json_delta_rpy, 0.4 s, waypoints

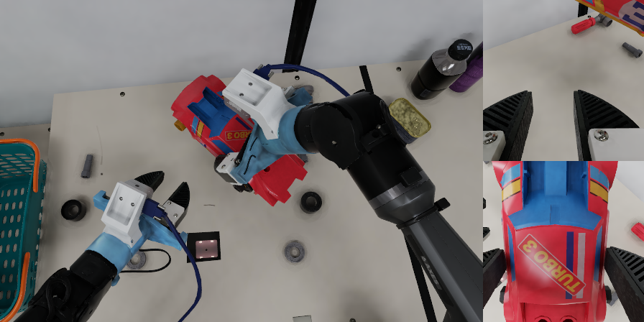R 391 -68 210, 36 42 -83, 73 -68 -3, 95. L 347 72 133, 73 -46 -50, -54 -84 -1, 37. Camera 169 -44 723, 33 -3 -94, -11 -99 -1

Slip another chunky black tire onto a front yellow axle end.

{"right": {"position": {"x": -40.4, "y": -47.2, "z": -22.6}, "rotation": {"roll": 0.4, "pitch": -1.5, "yaw": -0.1}, "grip": 0.56}, "left": {"position": {"x": 37.0, "y": 95.5, "z": -38.6}, "rotation": {"roll": 13.2, "pitch": 18.1, "yaw": 17.5}, "grip": 0.47}}
